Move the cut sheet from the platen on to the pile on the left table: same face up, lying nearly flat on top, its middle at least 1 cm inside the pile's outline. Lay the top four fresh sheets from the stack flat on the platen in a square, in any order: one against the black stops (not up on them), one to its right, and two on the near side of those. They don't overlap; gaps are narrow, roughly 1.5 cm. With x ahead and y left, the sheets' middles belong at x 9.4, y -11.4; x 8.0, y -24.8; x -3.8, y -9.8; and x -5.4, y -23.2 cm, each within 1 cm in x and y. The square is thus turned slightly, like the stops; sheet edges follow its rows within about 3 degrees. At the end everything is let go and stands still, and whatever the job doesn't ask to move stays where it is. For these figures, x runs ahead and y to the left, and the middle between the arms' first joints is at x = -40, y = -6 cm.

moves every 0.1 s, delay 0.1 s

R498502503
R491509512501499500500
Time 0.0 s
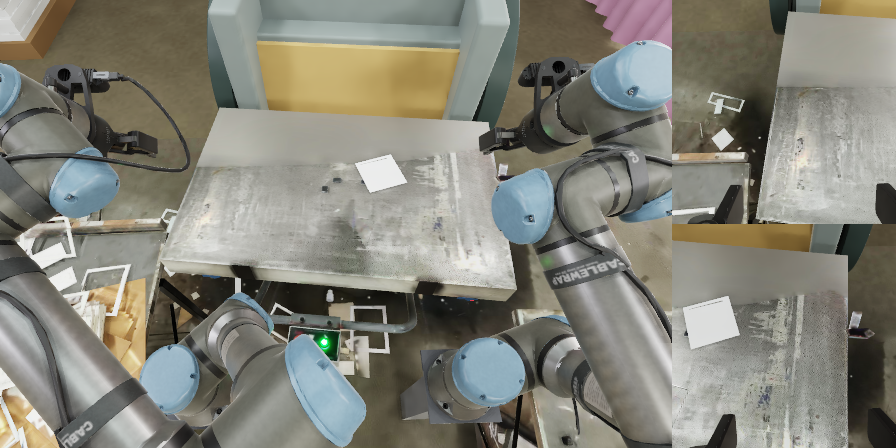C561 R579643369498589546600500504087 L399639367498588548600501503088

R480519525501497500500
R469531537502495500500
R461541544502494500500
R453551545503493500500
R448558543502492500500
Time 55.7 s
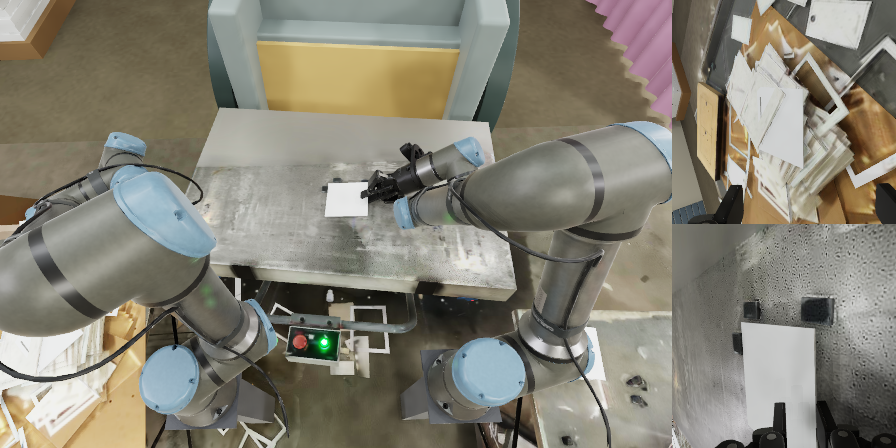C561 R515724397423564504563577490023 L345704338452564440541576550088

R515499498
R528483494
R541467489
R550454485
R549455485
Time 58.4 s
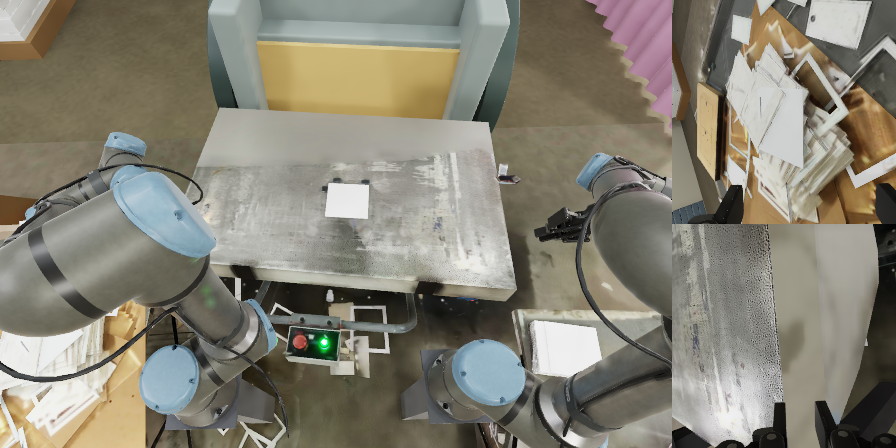C561 R627718357432573507571568484023 L345704338452564440541576550088

R561523404501500507500
R549518404502499507500
R536515407503499508500
R525511414504499508500
R516509424504500508500
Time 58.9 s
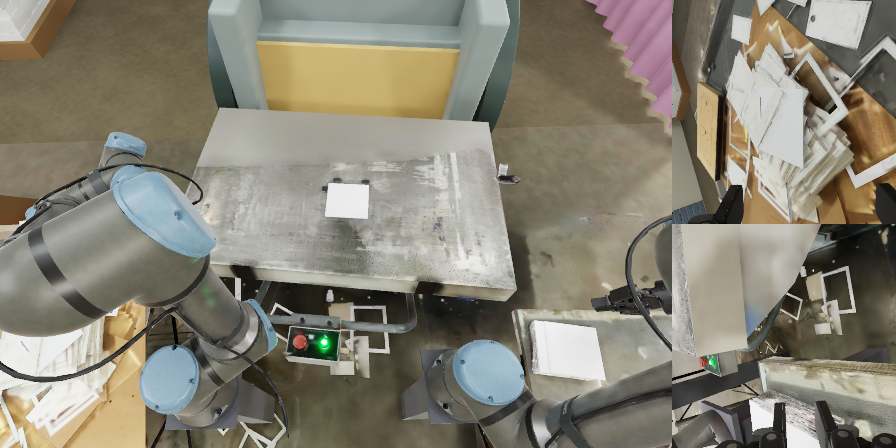C561 R651727314424565508564576487023 L345704338452564440541576550088

R510506438505500507500
R505504454504500506500
R502502472503500504500
R501501487
R501500497
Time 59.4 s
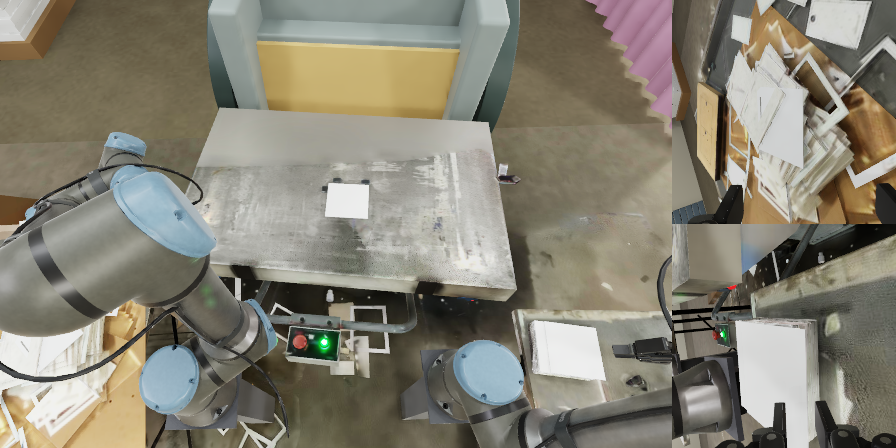C561 R654729291419557512556582491023 L345704338452564440541576550088

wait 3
R495504501
R491507502
R487510503
R487509503
R491506502
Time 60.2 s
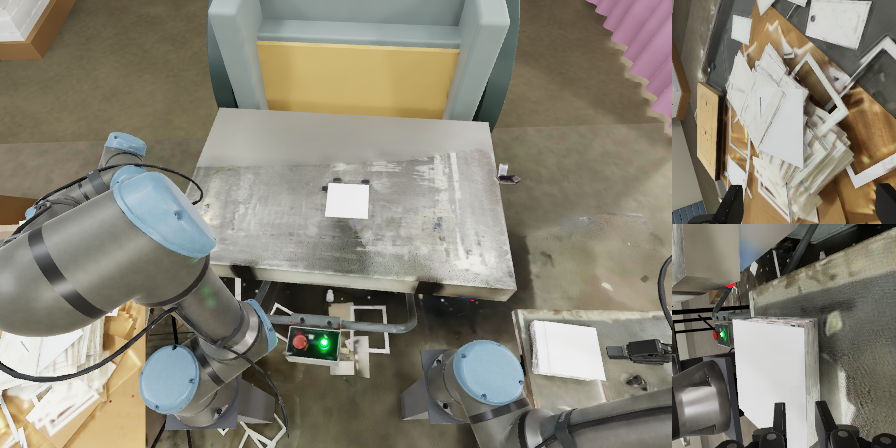C561 R651732291418557512556582492023 L345704338452564440541576550088

R491505501
R490506501
R486509502
R486509503
R492505502
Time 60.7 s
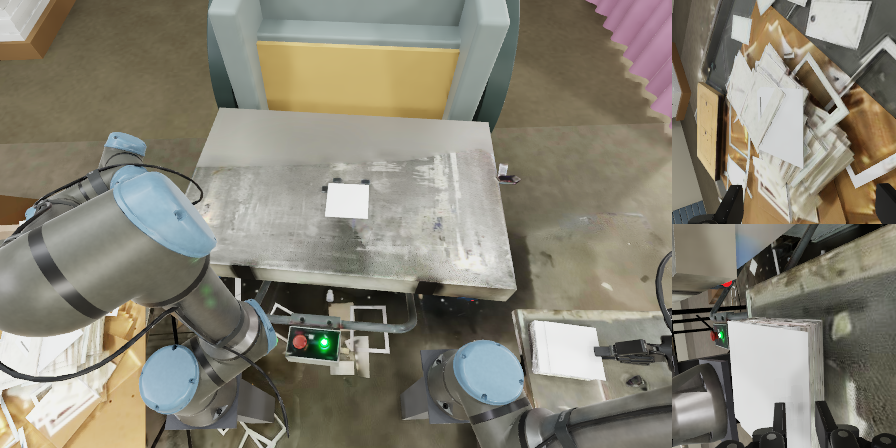C561 R646735292418557512556582492023 L345704338452564440541576550088

R496493501
R500482500
R500476500500500499477
R501476500500500499477
R496473501500500499480
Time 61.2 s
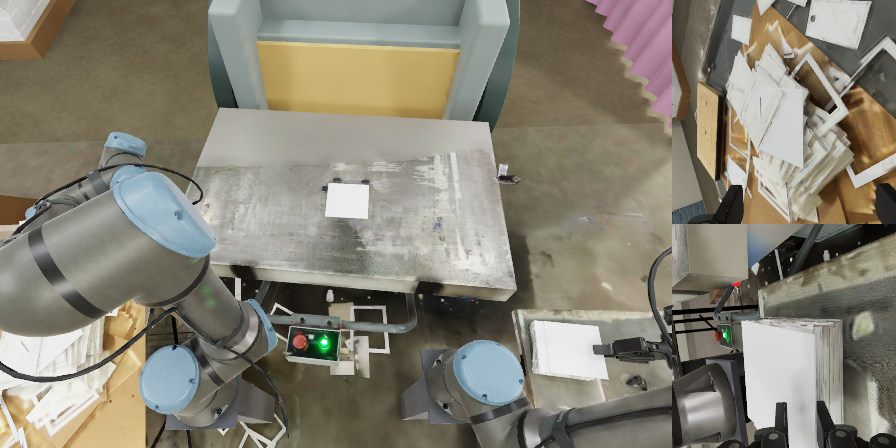C561 R644730292419557512556582492014 L345704338452564440541576550088

R491470502500500500492
R488458514500500500493
R490449525500500500495
R490448541496500492500
R488456547493500485500
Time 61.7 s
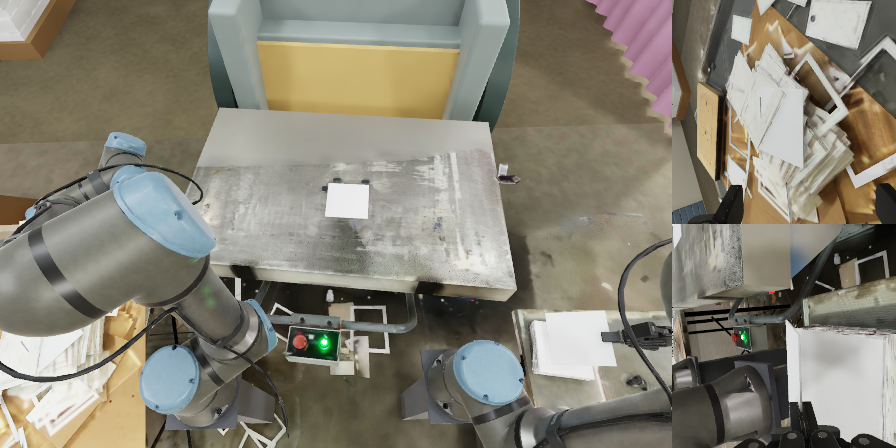C561 R641713298419558511557582491003 L345704338452564440541576550088

R484461552491500480500
R483462552493501479498
R480462552496502479498
R478462551499503480498
R475462549502504484498
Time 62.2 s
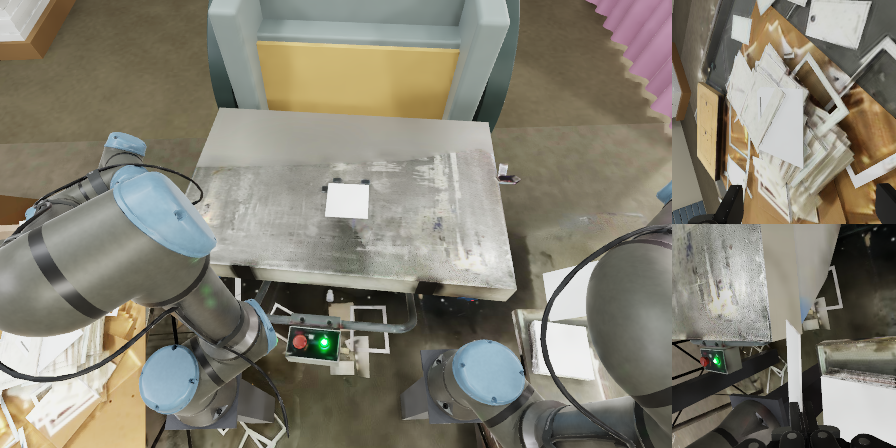C561 R634695321440580505578560482003 L345704338452564440541576550088

R474462549505504488498
R471462548507504493498
R470461547507503497498
R467460545507502500498
R466460545506501501498
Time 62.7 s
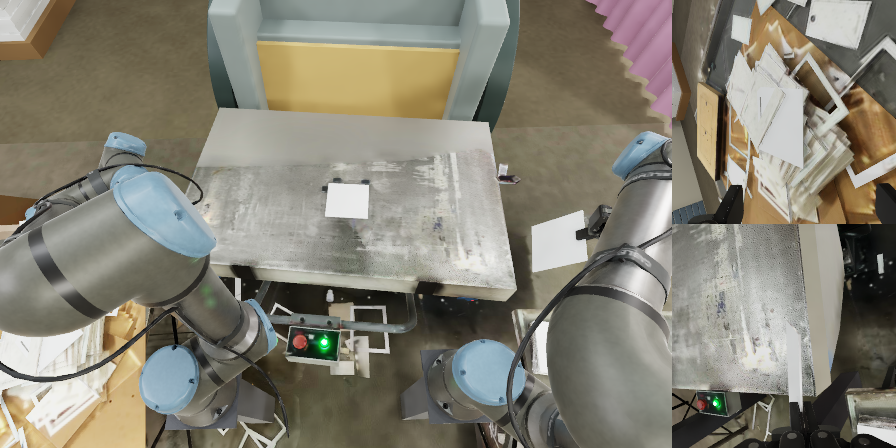C561 R622678343452587515585550482003 L345704338452564440541576550088

R477474528504500501498
R491488513
hold
hold
hold
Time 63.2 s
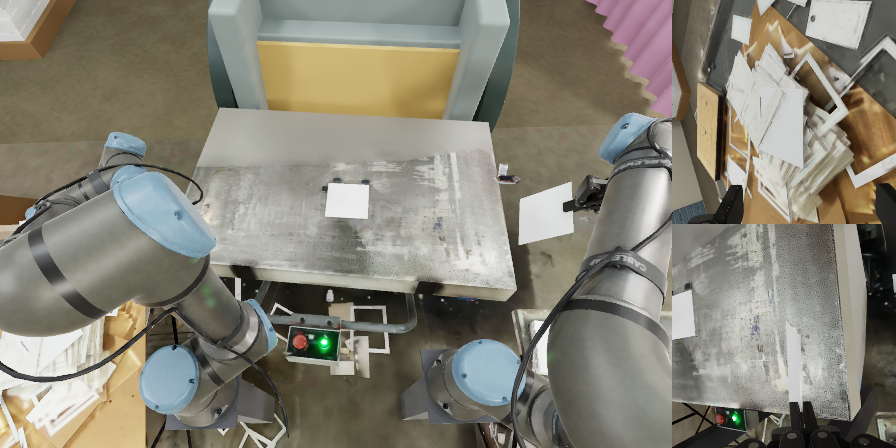C561 R615670352452586518584551484003 L345704338452564440541576550088

hold
R498501502
R494505509
R487511520
R478518531501500501498
R468523540
R458527545502500502498
R448530547501500503498
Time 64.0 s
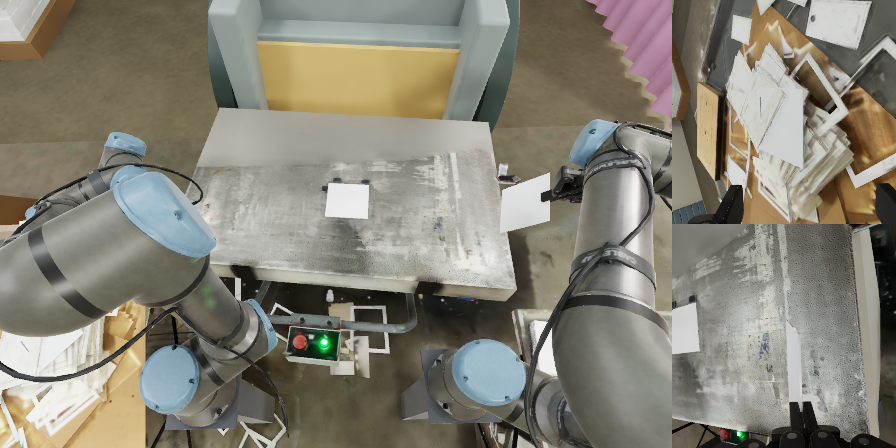C561 R607676364451585520584552484003 L345704338452564440541576550088

R437532545501499504498
R426532541501499505498
R417531534501498506498
R411530525500498507498
R407528514499497508498
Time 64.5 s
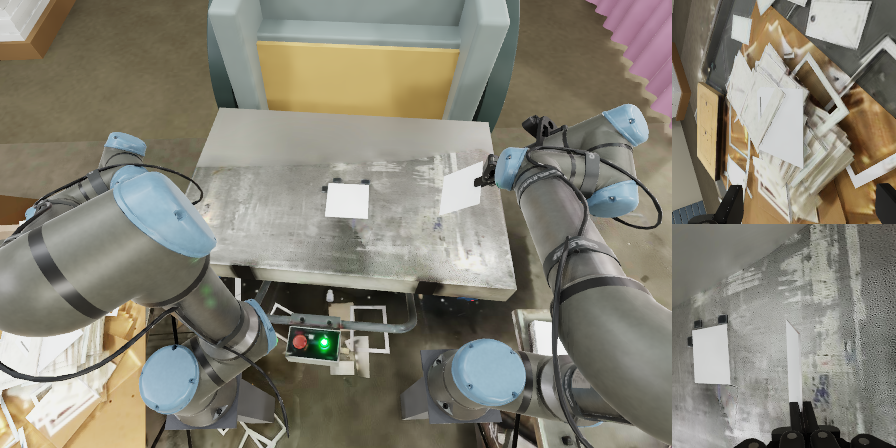C561 R576690383445581521580558487003 L345704338452564440541576550088

R405526503498497509498
R406523491498496510498
R411520481497495510498
R418517473496495509498
R427513468495495508498
